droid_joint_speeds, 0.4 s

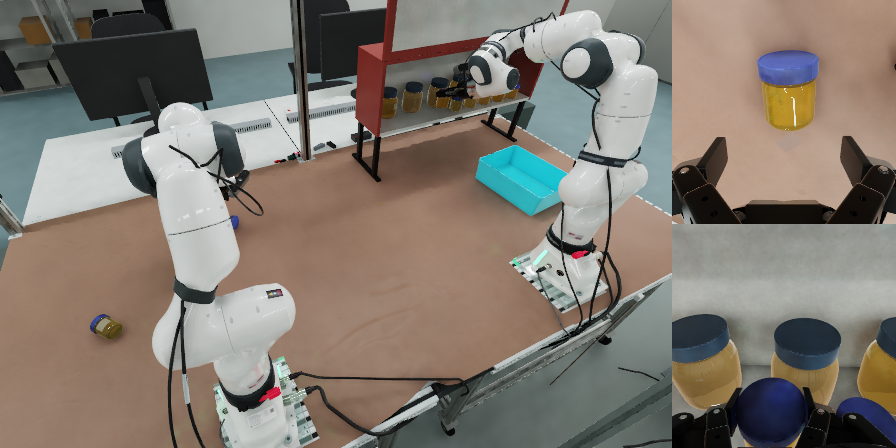R joints -5 15 5 -104 149 178 -151, 751 -563 322, 89 4 -46, 3 -100 -1, 56. L joints -2 34 -6 -102 19 140 107, 682 457 91, 12 15 -98, -77 63 0, 88. Camera -399 491 950, 66 -31 -69, -42 -91 1

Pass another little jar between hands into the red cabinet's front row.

[0.04, 0.00, -0.04, -0.01, -0.08, -0.01, 0.09, 0.82, 0.00, 0.00, 0.00, 0.00, 0.00, 0.00, 0.00, 0.00]
